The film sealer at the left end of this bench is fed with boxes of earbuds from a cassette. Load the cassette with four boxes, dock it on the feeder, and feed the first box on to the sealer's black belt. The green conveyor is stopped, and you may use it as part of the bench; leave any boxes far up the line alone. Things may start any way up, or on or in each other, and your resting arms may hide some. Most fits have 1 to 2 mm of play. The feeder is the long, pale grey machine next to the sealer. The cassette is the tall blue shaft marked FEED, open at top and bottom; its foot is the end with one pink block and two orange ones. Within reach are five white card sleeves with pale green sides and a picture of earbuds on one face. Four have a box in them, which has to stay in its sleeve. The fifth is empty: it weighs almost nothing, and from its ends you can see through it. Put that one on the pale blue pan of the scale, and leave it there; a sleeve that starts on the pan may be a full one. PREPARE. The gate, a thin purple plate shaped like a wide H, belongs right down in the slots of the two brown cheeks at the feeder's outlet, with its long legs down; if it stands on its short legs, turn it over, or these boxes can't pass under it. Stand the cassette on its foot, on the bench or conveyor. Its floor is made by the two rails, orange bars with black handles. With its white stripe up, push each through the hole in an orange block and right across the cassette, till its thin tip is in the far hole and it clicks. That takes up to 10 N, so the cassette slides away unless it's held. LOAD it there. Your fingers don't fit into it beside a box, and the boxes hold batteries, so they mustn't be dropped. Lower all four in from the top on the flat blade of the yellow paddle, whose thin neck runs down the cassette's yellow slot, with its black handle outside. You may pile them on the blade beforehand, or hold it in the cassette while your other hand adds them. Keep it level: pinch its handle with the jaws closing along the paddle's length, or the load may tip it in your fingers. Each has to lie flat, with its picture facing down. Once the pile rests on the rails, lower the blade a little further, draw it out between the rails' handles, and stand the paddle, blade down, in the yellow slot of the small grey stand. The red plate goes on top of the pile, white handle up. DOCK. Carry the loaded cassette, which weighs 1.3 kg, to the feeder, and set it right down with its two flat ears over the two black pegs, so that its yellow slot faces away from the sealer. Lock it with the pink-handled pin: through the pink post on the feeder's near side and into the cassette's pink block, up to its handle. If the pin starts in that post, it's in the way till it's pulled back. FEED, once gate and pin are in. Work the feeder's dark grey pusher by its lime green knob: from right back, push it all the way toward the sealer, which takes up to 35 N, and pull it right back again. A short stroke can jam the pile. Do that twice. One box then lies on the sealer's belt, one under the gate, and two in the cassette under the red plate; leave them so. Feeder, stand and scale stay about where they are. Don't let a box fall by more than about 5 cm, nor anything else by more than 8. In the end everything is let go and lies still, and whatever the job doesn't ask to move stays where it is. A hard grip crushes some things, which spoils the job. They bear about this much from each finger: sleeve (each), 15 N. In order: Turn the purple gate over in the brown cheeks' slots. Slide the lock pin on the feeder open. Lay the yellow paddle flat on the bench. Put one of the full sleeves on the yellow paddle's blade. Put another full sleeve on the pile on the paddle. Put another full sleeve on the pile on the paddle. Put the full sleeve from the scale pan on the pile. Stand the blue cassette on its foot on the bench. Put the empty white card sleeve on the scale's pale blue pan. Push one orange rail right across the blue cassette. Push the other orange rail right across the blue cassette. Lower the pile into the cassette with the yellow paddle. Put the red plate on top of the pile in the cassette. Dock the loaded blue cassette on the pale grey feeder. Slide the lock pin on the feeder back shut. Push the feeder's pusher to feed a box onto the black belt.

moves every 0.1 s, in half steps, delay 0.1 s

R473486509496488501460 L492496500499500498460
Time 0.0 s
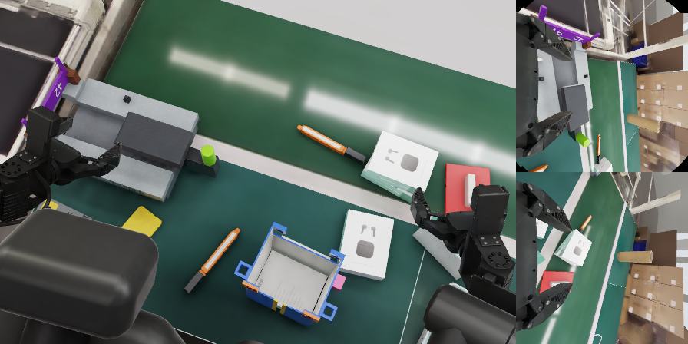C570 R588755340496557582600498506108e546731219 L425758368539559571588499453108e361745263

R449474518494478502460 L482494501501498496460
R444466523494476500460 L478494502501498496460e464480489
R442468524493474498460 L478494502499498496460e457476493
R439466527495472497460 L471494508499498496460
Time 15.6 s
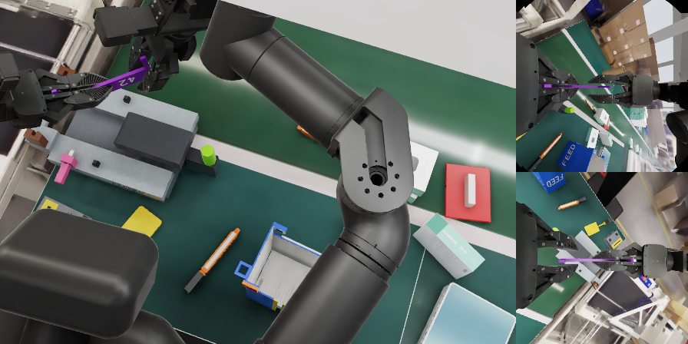C570 R448716373452588495461484590033e533664307 L437716368579545541538516409006e324707295

R500500500500500500477
R499500498500500500495
R500500500500500500495
R498500501500500500495
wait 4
L499506498498502501527
L498512494496502501527
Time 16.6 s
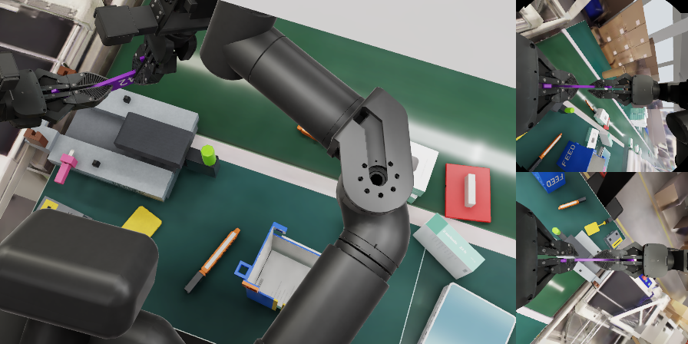C570 R448716373452588495461484591006e533664307 L437716368579545541538516409007e324708294

L473496484498500501523
L450480474499498502509
L461484486
L463482485
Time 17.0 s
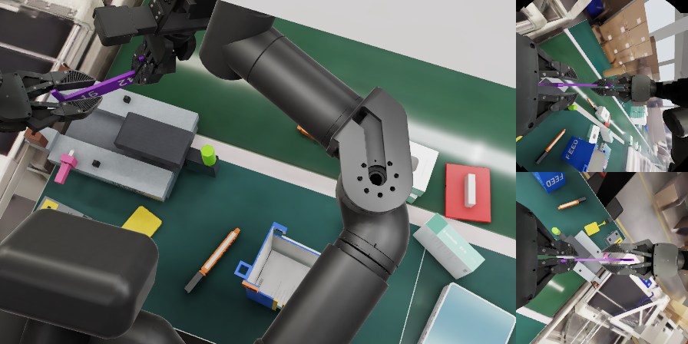C570 R448716373452588495461484591006e533664307 L433715365579546540537515408031e325710290

L450478474
L461484486
R502500499 L492468502502500499500
R504500499 L516450504501504498500
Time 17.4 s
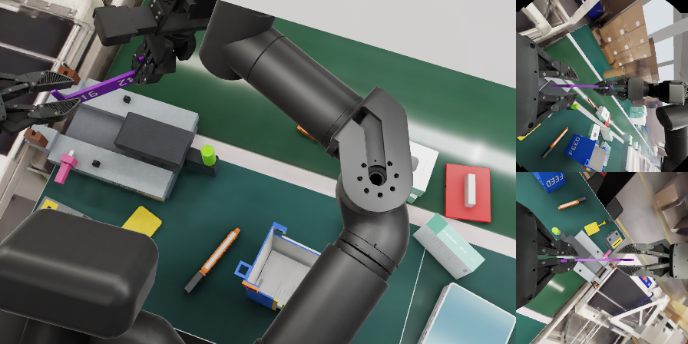C570 R448716373452588495461484591006e533664307 L426709361579546540537515408032e325712286

R504498501 L518432512505504497500
L511452510
R531504492507492494495 L514460527494506502500e486428549
R560510484512486491495 L522460542486510504500
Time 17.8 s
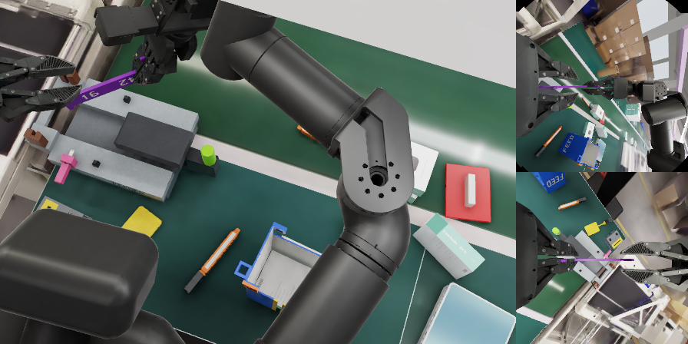C570 R449716372452588495460483590006e534664306 L430699363582544537534515407032e323703295

R576514482513484488495 L523456556486510504500
R572514481516484491495 L524478560478508504500
R570512481519482495495 L524498566472508503500
R560512486517486495495 L518510561474506505500
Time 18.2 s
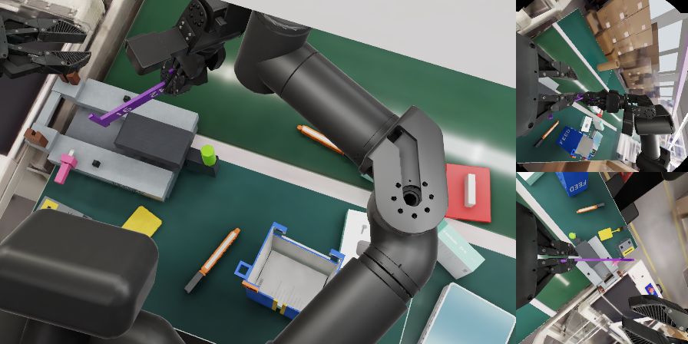C570 R462718369458591500448476582006e544664300 L435691373584549525527504404032e323680307

R555510489519486501495e549528460 L520520561472504505500
R551504490524482504495e550534456 L525524562468506502500
R542502493518488506495 L518526551474504503500
R534500495519490509495 L519534549473502501500
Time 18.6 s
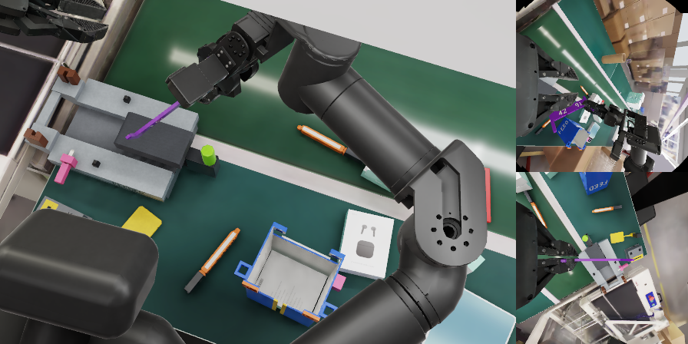C570 R472720368458590508440465572006e552668292 L440692383584553512521487403032e329661317

R534500497526486512495 L530534550467502499500
R529502499517492508495 L519532540475500500500
R521502501518492512495 L522528536477500498500
R518500504525490516495 L533522537471502493500
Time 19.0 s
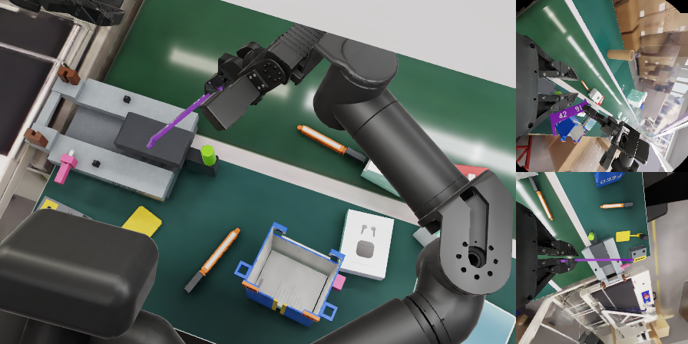C570 R478719367450585519437450560006e560672284 L446696392585552499519467407032e342651328

R528506503526492520495 L540536535467500492500
R522502505528492521495 L538546527464500489500
R520504507528494521495 L534552512463500487500
R517504508527496524495 L534552503465498486500
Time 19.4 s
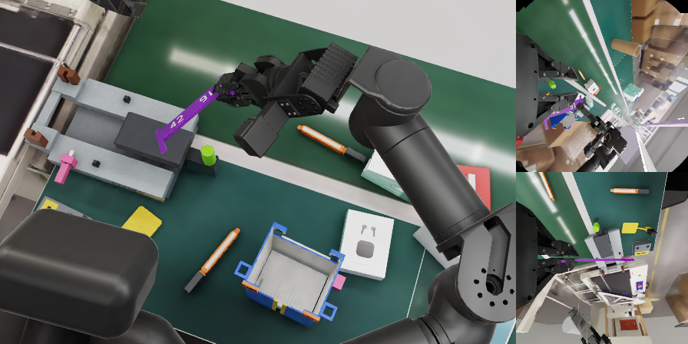C570 R482719368437571531442430542006e564678277 L454701397589543486514445417032e354652338

R515506509527498524495 L530550488464498483500
R517508510527500524495 L525550479466498482500
R517510508527500524495e507544471 L513552463468498480500
R517512508527500522495e503544474 L508548452468498480500
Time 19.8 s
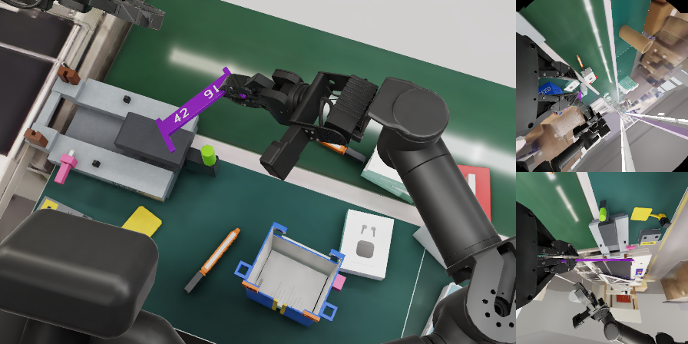C570 R484719370426551543455414524006e567684270 L460709395594527479506426433032e358659343

R515512509524502520495 L493546442470496479500
R514510507524502519495 L485542436472496481500
R512510505518502514495 L484532446477498485500
R515510509519504516495 L492520471488500495500
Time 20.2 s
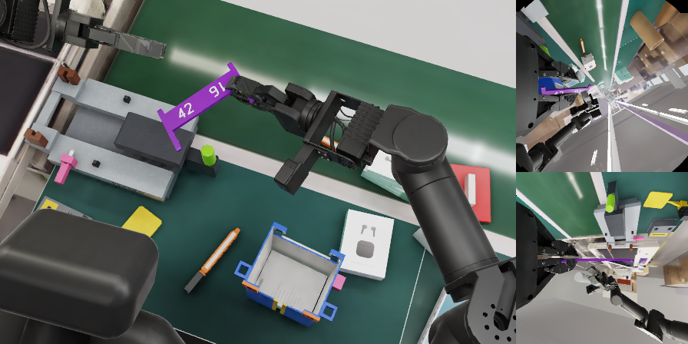C570 R486720372420531551468406507006e568691266 L459717384597509478496414448032e353668342

R517506510526506520495 L498506492
R523514508530508519495
R523514508529508517495
R521508509529506517495
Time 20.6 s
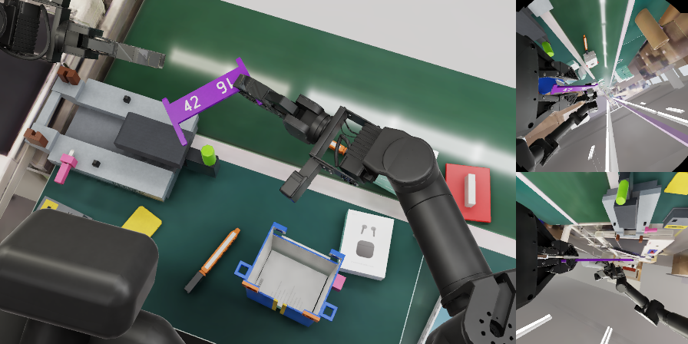C570 R490721374419509558480403488006e568696263 L458718382597507477495413451032e351669341

R522504513531508516495
R520502513529510515495
R517500510524508512495
R513500509519506509495
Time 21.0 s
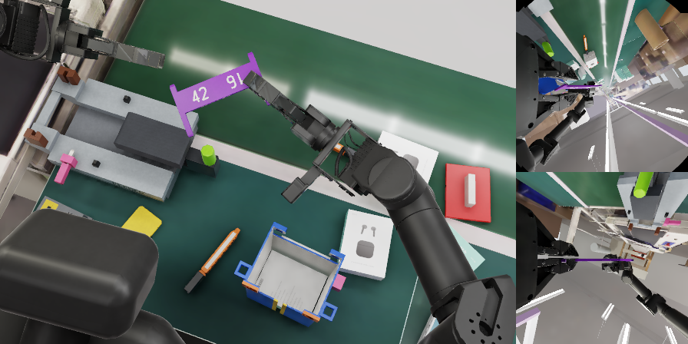C570 R493720376422489562489405470006e566701262 L458718382597507477495413451032e351669341

R510498508516506506495
R508496508514504505495
R508492508514504505495
R509490510514506507495
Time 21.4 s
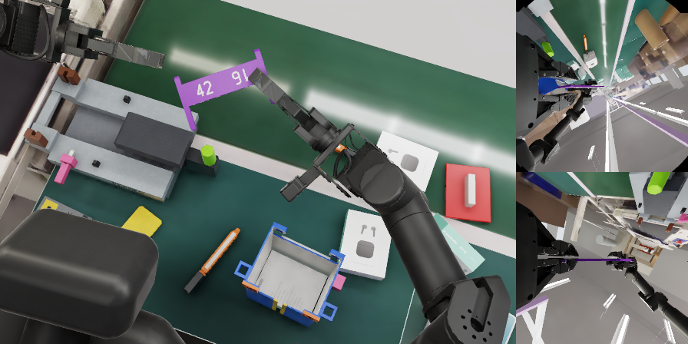C570 R496719378425476562493410457006e564705263 L458718382597507478495413451032e351669341

R506494507512504505495
R503500503507502502495
Re496512499
hold
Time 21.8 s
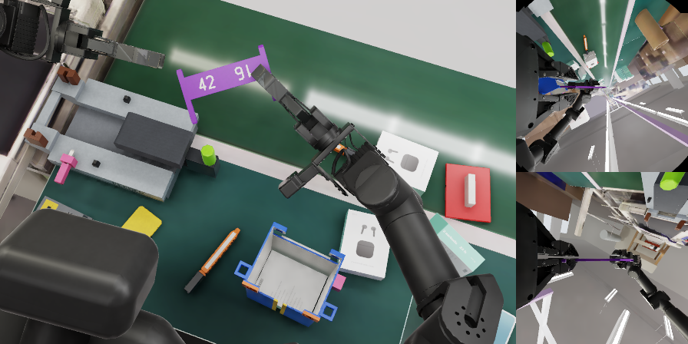C570 R497718379428470562494413451006e563707263 L458718382597507478495413451032e351669341

hold
hold
hold
hold
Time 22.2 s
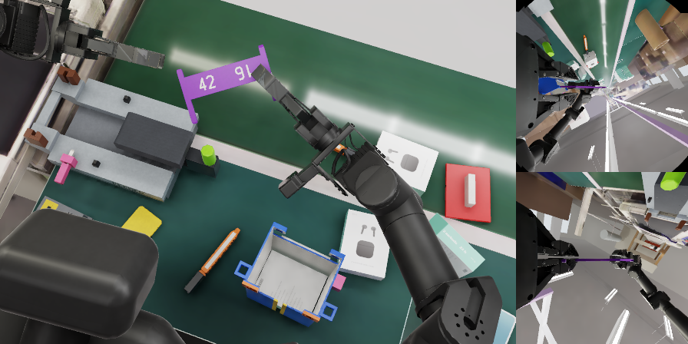C570 R497718379428470562494413451006e563708263 L458718382597507477495413451032e351669341

L529500492502502499500
L558498486
L548496487
L546498488
L560504490
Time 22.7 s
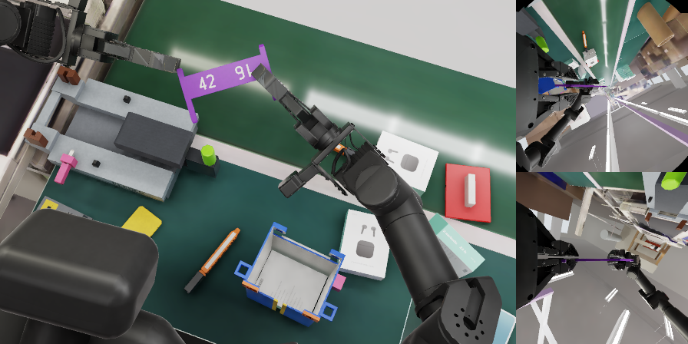C570 R497718379428470562494413451006e563708263 L466718380597507477495413451032e354669343

L546500486
L539502490
L542502493
L546502488
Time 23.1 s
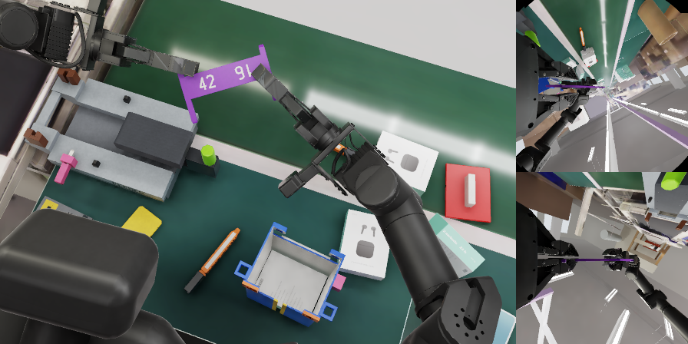C570 R497718379428470562494413451006e563708263 L475719378597507477495413451032e358670345

L529500492
L524500496
L524500498
L526500495
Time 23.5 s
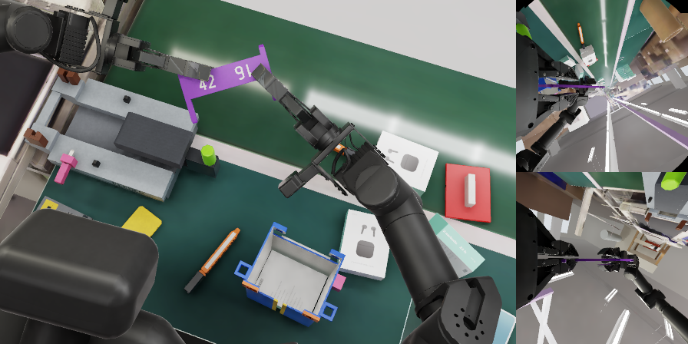C570 R497718379428470562494413451006e563708263 L480720376597507477495413451032e361670347

L520500497
L518500497
L518500497
L518498497
